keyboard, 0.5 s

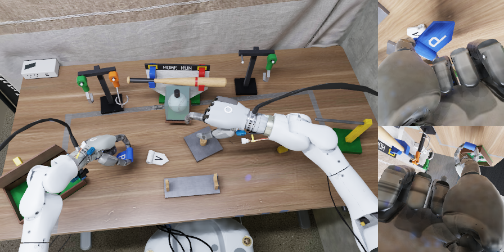R 16 761 402, -61 77 18, 61 60 -53, 41, tips -53 -135 240, -49 -185 240, -21 -138 141, 0 -139 138, 20 -145 131. L -210 920 379, 46 89 -6, -14 14 98, 42, tips -54 136 236, -54 190 237, -21 140 139, 0 142 135, 20 148 127. Camera 1030, 0 88 47, 100 0 0

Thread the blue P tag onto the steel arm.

R> r1 z4 L> d108 r66 w15 k12 l35 x42
